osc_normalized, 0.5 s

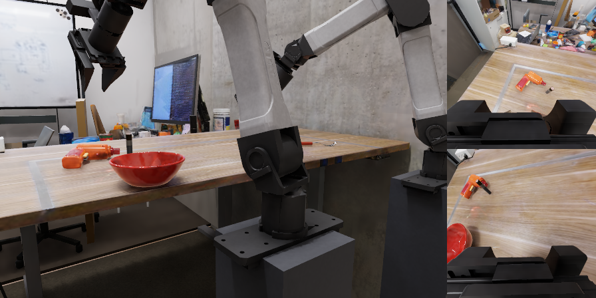R 371 7 80, 53 34 -78, 19 -94 -28, 40. L 484 375 211, 74 19 -65, 26 -97 0, 45. Camera -309 571 202, 80 -57 -18, -58 -82 0

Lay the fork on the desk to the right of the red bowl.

[0.086, -0.343, 0.004, -0.064, -0.017, 0.147, -0.13, 0.000, 0.000, 0.000, 0.000, 0.000, 0.000, -0.25]
